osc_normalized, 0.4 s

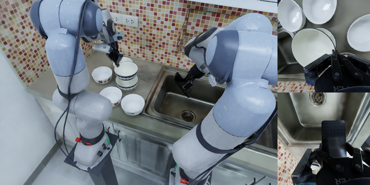R 440 -99 158, 1 43 -90, -100 0 -1, 74. L 466 339 160, -5 -20 -98, 25 95 -20, 5. Camera -364 -148 903, 64 26 -73, 37 -93 -1

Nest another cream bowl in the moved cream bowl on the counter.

[0.000, 0.000, 0.000, 0.000, 0.000, 0.000, 0.22, 0.009, 0.003, -0.244, 0.002, 0.002, 0.003, 1.00]
